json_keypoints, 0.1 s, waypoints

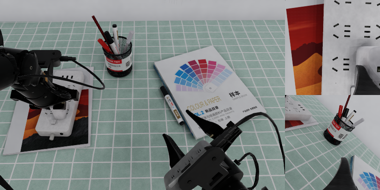R 235 -43 169, 89 43 -17, 44 -68 58, 55. L 369 239 74, 32 -2 -95, -4 -100 1, 28. Camera 11 33 553, 62 -2 -78, -3 -100 0
{"right": {"points": [128.8, -95.1, 189.3, 218.6, -17.8, 147.4, 251.7, -68.8, 191.0]}, "left": {"points": [330.6, 241.3, 187.9, 368.3, 215.1, 74.5, 370.2, 262.8, 74.2]}}

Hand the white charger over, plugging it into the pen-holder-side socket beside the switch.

{"right": {"points": [129.4, -95.3, 190.3, 218.3, -17.6, 147.4, 252.0, -68.2, 190.4]}, "left": {"points": [329.6, 240.3, 184.9, 368.1, 229.0, 71.3, 368.8, 249.0, 71.4]}}
